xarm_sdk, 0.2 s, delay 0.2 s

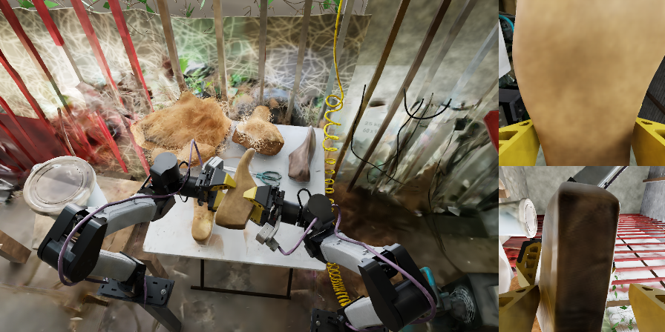R 206 16 251, 3 99 11, -4 -11 99, 73. L 232 62 237, 1 -100 -2, 11 -2 99, 68. Camera -206 -70 1028, 56 11 -82, 19 -98 0
right.set_servo_cartesian([205.8, 15.5, 251.2, 83.7, 2.0, 178.3])
right.set_gripper_position(655)
left.set_servo_cartesian([232.1, 62.2, 237.3, 90.9, 6.1, 0.7])
left.set_gripper_position(614)

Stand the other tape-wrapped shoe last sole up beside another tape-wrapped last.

right.set_servo_cartesian([205.4, -24.2, 242.0, 84.6, -3.7, 175.9])
right.set_gripper_position(653)
left.set_servo_cartesian([232.2, 61.9, 240.6, 91.9, 4.5, 0.8])
left.set_gripper_position(251)
